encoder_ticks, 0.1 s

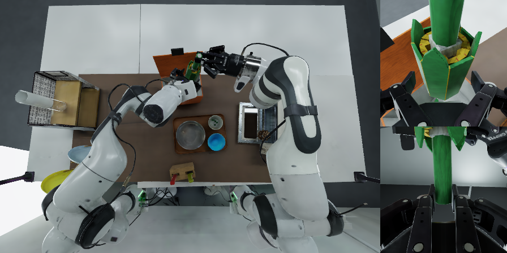R joints 32 28 -29 -78 105 112 82, 749 -50 435, 29 96 -6, -95 29 8, 24. L joints -25 28 -14 -85 27 164 -14, 749 -22 296, 70 -36 -61, -55 -82 -14, 85. Camera 435 -17 874, 9 0 -100, 0 -100 0
2413,2369,1720,1164,3240,3321,2985,24,1764,2363,1884,1081,2359,3916,1890,85

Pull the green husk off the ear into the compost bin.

2413,2369,1720,1164,3240,3321,2985,0,1749,2380,1900,1106,2372,3915,1875,86
